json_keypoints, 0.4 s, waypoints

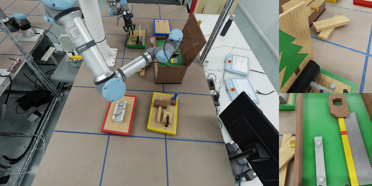R 598 -248 242, 2 42 -91, 100 -4 0, 40. L 265 232 125, 29 -65 -71, -91 -41 0, 36. Camera 415 -1131 1006, -2 57 -82, 100 5 1
{"right": {"points": [595.5, -298.2, 351.1, 567.6, -247.2, 241.9, 627.9, -249.4, 242.1]}, "left": {"points": [231.0, 309.3, 209.2, 239.9, 220.1, 124.7, 291.0, 243.0, 124.5]}}

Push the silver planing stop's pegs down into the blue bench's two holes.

{"right": {"points": [580.1, -313.9, 340.5, 547.2, -263.1, 232.6, 606.8, -259.3, 232.8]}, "left": {"points": [230.9, 309.4, 208.9, 239.7, 220.1, 124.5, 291.1, 243.1, 124.3]}}
